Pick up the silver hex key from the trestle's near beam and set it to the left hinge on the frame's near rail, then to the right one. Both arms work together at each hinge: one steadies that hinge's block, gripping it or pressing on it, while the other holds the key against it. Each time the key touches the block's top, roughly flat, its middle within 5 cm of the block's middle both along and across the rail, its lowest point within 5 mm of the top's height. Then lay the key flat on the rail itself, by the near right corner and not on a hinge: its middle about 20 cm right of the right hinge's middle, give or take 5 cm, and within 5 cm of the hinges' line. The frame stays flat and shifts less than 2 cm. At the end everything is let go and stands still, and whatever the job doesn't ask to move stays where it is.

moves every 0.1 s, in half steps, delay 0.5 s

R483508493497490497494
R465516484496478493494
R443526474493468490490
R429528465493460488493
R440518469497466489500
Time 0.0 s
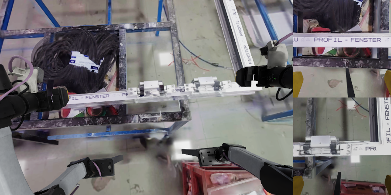C573 R592624307497587550600499507094 L414627287495588547599499511094

R443520467496466486494
R439524466494466486494
R446522470496470486500
R445524468496470486493
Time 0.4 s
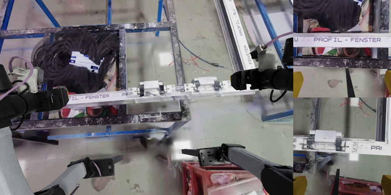C573 R585629304494589545598497521083 L414627287495588547599499511094

R443526465496468486493
R448522471495472488500
R445524472495470488494
R444526472495470488494
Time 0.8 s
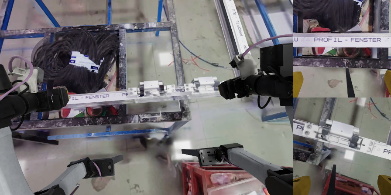C573 R573633300490591540591493540077 L414627287495588547599499511094

R447528475495472488500
R442530476493472488493
R439534479493472488493
R445530482494474490500
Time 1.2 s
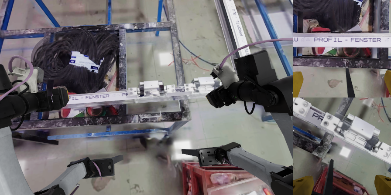C573 R564636295489593536582489556068 L414627287495588547599499511094

R441534481493474490493
R439532481495472488493
R443530482495472488500
R439534481495470488494
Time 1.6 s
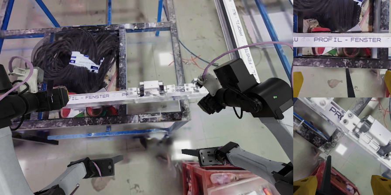C573 R554641291488595530569486571058 L414627287495588547599499511094

R438536483493468488494
R445532482494470490500
R440536483495468488493
R434534484494464490493
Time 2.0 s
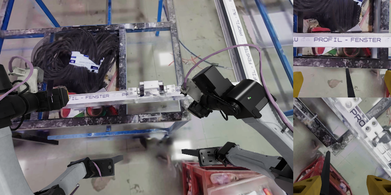C573 R543646287489597523556486582052 L414627287495588547599499511094

R440530483494468490500
R435534486494464492494
R433534487494462492494
R439528489495466495500
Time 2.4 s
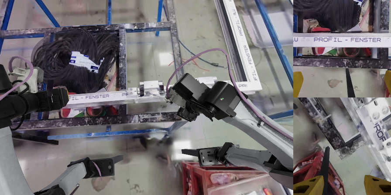C573 R535652284492598518543487589043 L414627287495588547599499511094

R436538490493464494493
R436544490491460493493
R443538490491464493500
R444548493491464493500
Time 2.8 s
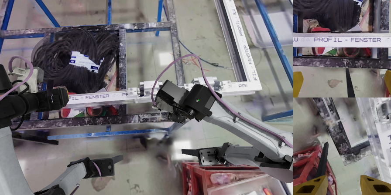C573 R525659282497599513526488596034 L414627287495588547599499511094

R448554494491464493500
R452560499492472498500
R458560501494480500500
R469542500495488503500
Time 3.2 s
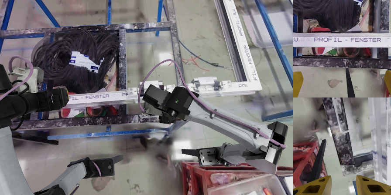C573 R517667281501600510509490599028 L414627287495588547599499511094

R480538497496492501500
R487540494494494498500
R491542493494494498500
R496534491494494498500
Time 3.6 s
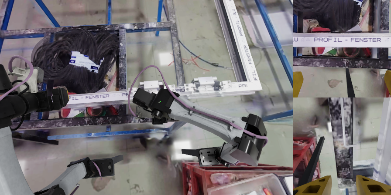C573 R510676283502600508496492600028 L414627287495588547599499511094

R498528491494496498500
R498526493494496498500
R498528493492496498500
R500530494493496496500
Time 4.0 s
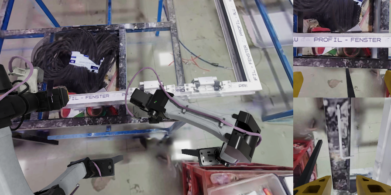C573 R507681284501600509495492599028 L414627287495588547599499511094

R502530492493496496500
R504530493493498496500
R506524493493498496500
R505518491493498496500
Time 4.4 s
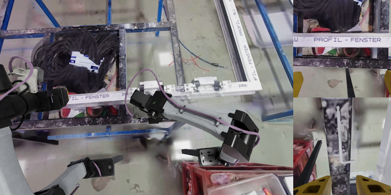C573 R507684284500600509494491599028 L414627287495588547599499511094

R505514491493496496500
R505512489493496496500
R507512490493498496500
R505512489493498496500
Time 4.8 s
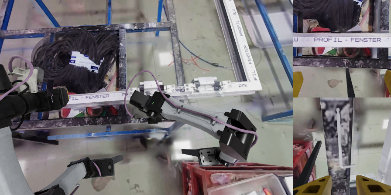C573 R506686285500600509493492599028 L414627287495588547599499511094

R505510489493498496500
R504508493
R504504495
R505500497
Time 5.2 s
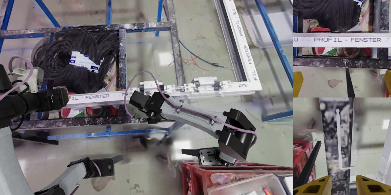C573 R506687285500600508493492599028 L414627287495588547599499511094

R505500497
R505500497
hold
hold
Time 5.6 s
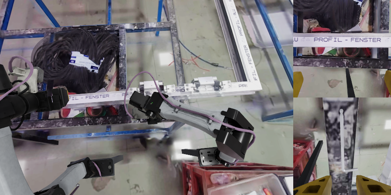C573 R506688284501600506492494599028 L414627287495588547599499511094

hold
hold
hold
R499510504
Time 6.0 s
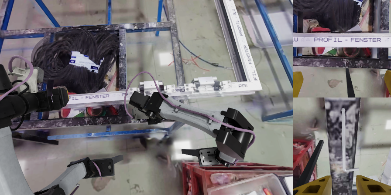C573 R506688283501600505492495600028 L414627287495588547599499511094

R498520506
R497538510
R494550513
R491542516
R489534518505502505500
R485526517506502508500
R487526515504502507500
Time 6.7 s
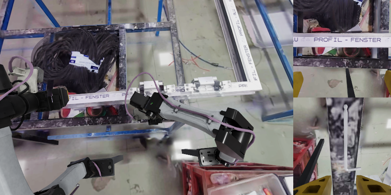C573 R507690283503600504491496600028 L414627287495588547599499511094

R488520513505502505500
R488518513
R490516514
R490520512
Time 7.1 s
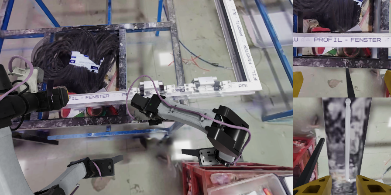C573 R508697283504600504492496600028 L414627287495588547599499511094

R493518510
R493516510
R492516512
R492512512
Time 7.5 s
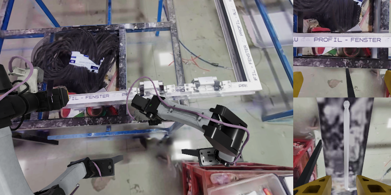C573 R507700284503600505492496600028 L414627287495588547599499511094

R493508510
R495508509
R495508509
R495508509
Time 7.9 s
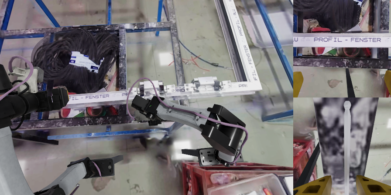C573 R507702284503600505492496600028 L414627287495588547599499511094

R495508509
R495508509
R495508509
R495508509501502502473
R495508509501502502473
R495506511501502502490
R497506510
R498506506
R496506505
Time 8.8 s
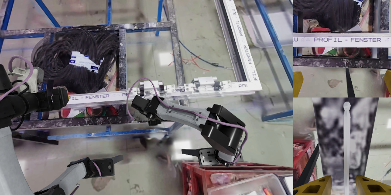C573 R507702284502600505492495600011 L414627287495588547599499511094

R498482501 L523508508501508496485
R498456499 L543518516503516490485
R499428498 L568528525506522487476
R497400497 L581532531506524485484
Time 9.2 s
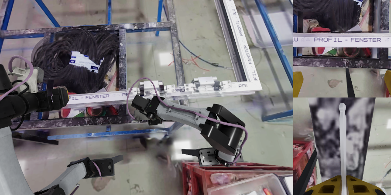C573 R507702285502600505493495600004 L414627287495588547599499511094

R500382494 L584524534511522484490
R505368491 L583520536513520483483
R510362488 L583520536515520483484
R513364485503500503497 L583522536516520482491
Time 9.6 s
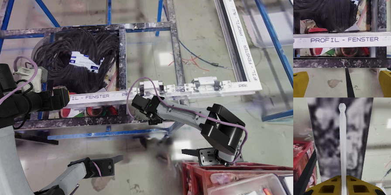C573 R507701285503600505493496600004 L418630289500589546600497505075

R516368486 L585520538516520482483
R520370489 L585520538514520481483
R521370491 L585520538514522481490
R521376506504500501497 L585526538514522481483
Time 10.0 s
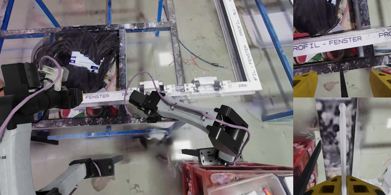C573 R505688286502600505493495600004 L431637293512588545599491492052

R523386521 L584532540512522480483
R524398534 L586534541510522480490
R521428552 L586534541510522480486
R518460561498496491497 L586534541510522480487
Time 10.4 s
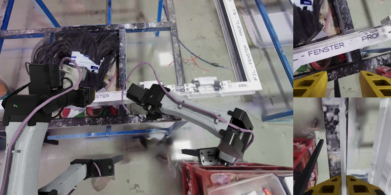C573 R504673286501600506493494600004 L444642297523585547597485480037

R517478565499496489497 L585534536512524480494
R519490566498494491497 L585536536512524479494
R521492560500494494497 L580534533512526479494
R523494550501494496497 L573530529510524478500
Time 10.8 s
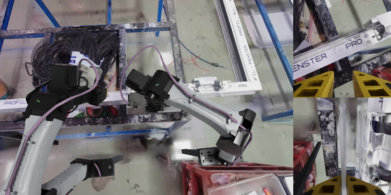C573 R503657294496600509495491599004 L456648301534582545592479468014

R519490528501494496497 L552516523509518482500
R517496515501494498497 L545512517511518484500
R517500507502494499497 L542510514511520484500
R517504507 L541516509508522486500
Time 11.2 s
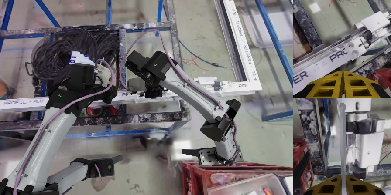C573 R504658307499600508496492600004 L468656305545579542586473457000

R514500510 L538518506508520488500
R509482513509498507497 L534514503507518490500
R504476509509498507497 L531510502507520490500
R503478503509498507497 L529510502508520488500
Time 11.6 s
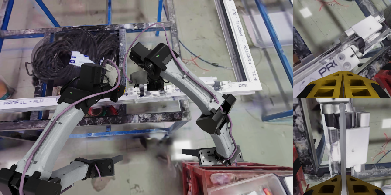C573 R506661312501600507494493600004 L474659308553574541582469451000

R504476499509498507497 L527514501506520487500
R505478497509498507497 L525514499505520489500
R504466499510498507497 L521510500505516491500
R502454501510498509497 L517504499504512493500
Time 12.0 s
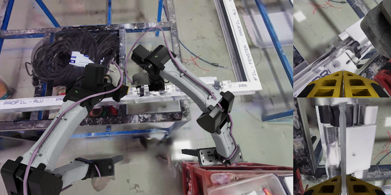C573 R508667314503600505494495600004 L477662309558571539577466446000

R502454501510498507497 L511502499504510493500
R504454499509498507497 L509502498504508495500
R505454497509498507497 L509504496503508497500
R505454497509498507497 L509504496501506496500
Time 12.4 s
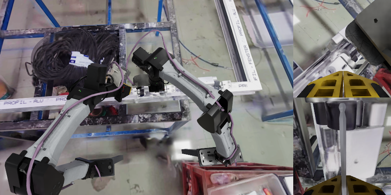C573 R508671314503600504494496600004 L480664310563569535572464440000

R505458497509498507497 L505504497
R505468497505500504497
R503488497
R502504499
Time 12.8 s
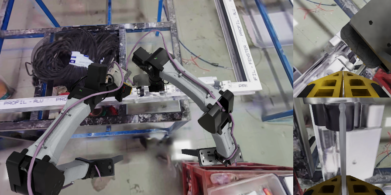C573 R508670315503600505493495600004 L481663310565567535570464438000

R501508498
R500508500
R498508499
R498508501
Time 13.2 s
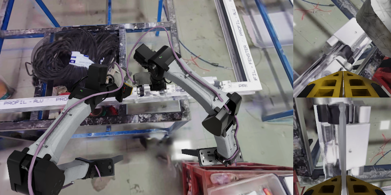C573 R508664314499600509493491599004 L482664309567566534568463437000

R498508501
R498508501
R498508501
R498508501
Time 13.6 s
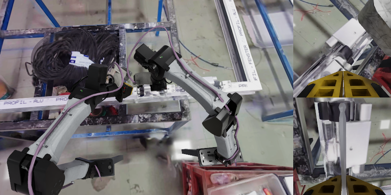C573 R509664314499600509493491599004 L482664309567566534568463437000

R498506499
hold
hold
hold
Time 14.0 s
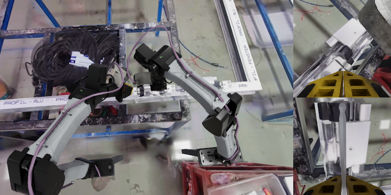C573 R508664314499600509493491599004 L482664309567566534568463437000

R502508501 L502512501
R504516501 L504524501
R506524502 L503532503
R505522504 L504530507
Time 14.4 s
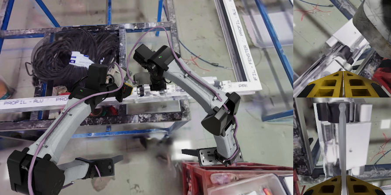C573 R508665314500600508493492599004 L482664309567566534568463437000

R502510507 L504516509
R499502510507500506497 L506510510
R500500508507500506497 L506508510
R502498507507500506497 L504508507
R503502505505500505497 L505510505
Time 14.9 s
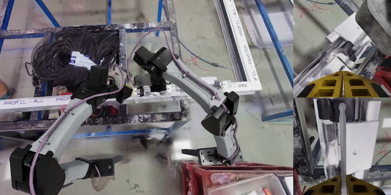C573 R509669314503600506493494600004 L482669309567567532568462438000

R503506505 L505510505
R503510505 L503510503
R501514504 L503512503
R501512504 L502512501
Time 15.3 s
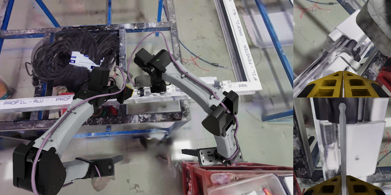C573 R509671314502600507493493600004 L482671309567567533568463437000

R501512504 L501512498
R501512504 L501512498
R501512504 L501512496
R501512504 L499512496
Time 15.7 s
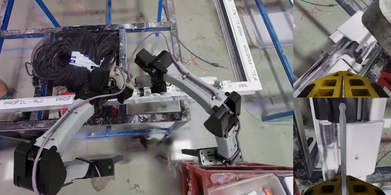C573 R509671314501600508493492599004 L482671310567565535568464436000

R501512504 L499512496
R501512504 L497512495
R501512504 L497510495
R501512504 L497510495
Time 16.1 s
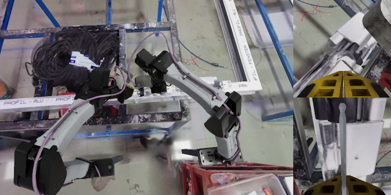C573 R509671314500600509493491599004 L482671311568565535568464436000

R501512504 L497510495
R505486504 L499484496
R509460505 L504456495
R543432508 L536426498
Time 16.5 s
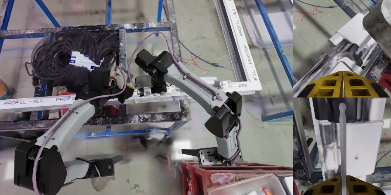C573 R509671314500600509493491599004 L483671311568565535568464436000

R577410507 L570398503
R602430500 L592400513507500496500
R606436492 L593426518507498496500
R599450486499492502497 L582458519503494497500
R568464486499490502497 L559468521503492497500
R565476491499490504497 L562458524508494494500
R566482494501492504497 L572450526510494493500
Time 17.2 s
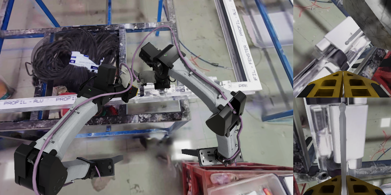C573 R518664318501600508496492600004 L492663309566568532567464436000

R581480494502492507497 L589446529513496491500
R563474499506492508497 L573446527513496489500
R560474502508492508497 L571450528513496489500
R560480502506490508497 L574448531513494489500
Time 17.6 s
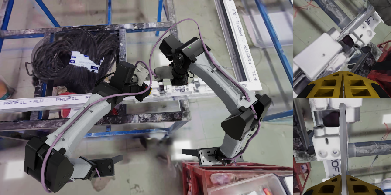C573 R534660318503600507496493600004 L505664309564571529569464438000

R571488497504490507497 L592446536514496487500
R558486500504492507497 L579448528514498487500
R560488500506492508497 L577452528512496487500
R560490502506490508497 L577456530512496487500
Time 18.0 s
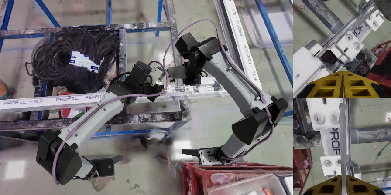C573 R546660318503600507497493600004 L515665308563572529569464438000

R565496497504490507497 L586456533514496487500
R550490499506492508497 L572456524512498487500
R539492501507490506497 L560458523512498487500
R529492500507490506497 L551456527512496487500
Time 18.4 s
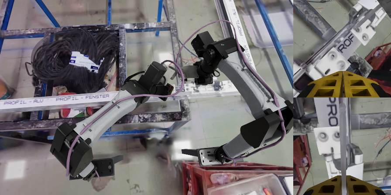C573 R558661319503600506497494600004 L527665310563572529569464437000

R525496499507490506497 L550456529512496487500
R525494499507492506497 L549456526512498487500
R519490497507494506497 L542454522512498487500
R513488497507494506497 L533452522512498487500
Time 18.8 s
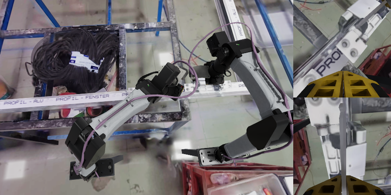C573 R569662319503600505498495600004 L538667310563572529570465437000

R509490496506494508497 L531452521512500487500
R509490496506494508497 L531452521512500487500
R509492496507494506497 L533454522510500486500
R507490498507494506497 L531456521510500486500
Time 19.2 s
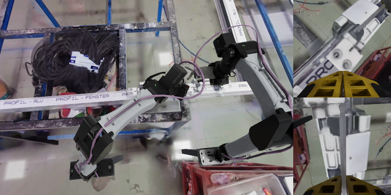C573 R574665320503600505496495600004 L543669311562572530570465438000

R501488496507494506497 L528452520510500486500
R499484498507496506497 L522450519510500486500
R495482496505496505497 L517448519512500487500
R493482496505496505497 L517446519512500487500
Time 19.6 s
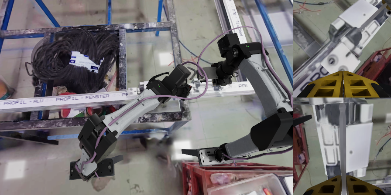C573 R577666320502600505495495600004 L546670312562572531571466438000

R493482494505496505497 L517446519512500487500
R493482494505496505497 L518446517510500486500
R495484495505498505497 L516450517510500486500
R497490495 L511466511507500490500
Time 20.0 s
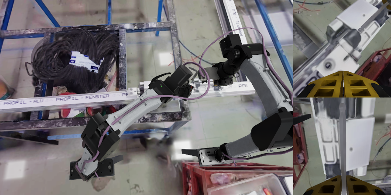C573 R577667320502600506494494600004 L547671312562572531571465438000

R499498496 L505480505504500495500
R501504498 L499486502
R501504498 L499488502
L498492501
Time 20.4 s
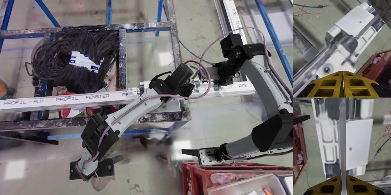C573 R577665320500600508493492599004 L549667314564569533570465437000

L498494501
L498494501
L498494499
L498494499
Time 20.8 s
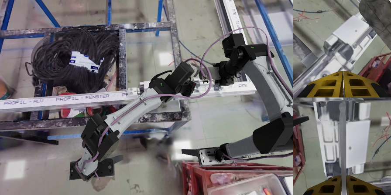C573 R577664320499600509493491599004 L550665314566567534569465437000

L498494499
L499494498
L499494498
L499496498
L498496499
L498496499
L498496499
L501496498
L501496498
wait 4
R500510500 L500516500
R499516502 L499530502
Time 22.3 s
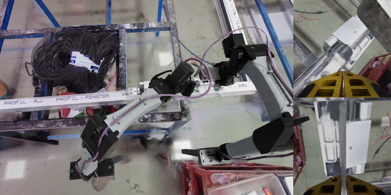C573 R577664319499600508493491599004 L550665315566567534569465437000

R499522504 L499542502
R499522510 L499550502
R499516512 L500546500
R498514514 L501542502
R500512515 L502542501
R498512514 L502544501
R499514512 L502546501
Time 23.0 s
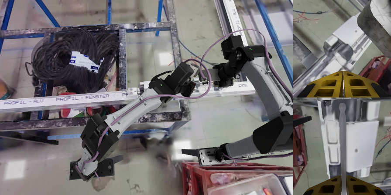C573 R577667318499600506493494600004 L550667314566567534569465437000

R499514512 L502548501
R499512512 L502548501
R499512512 L501550498
R500512508 L501548498
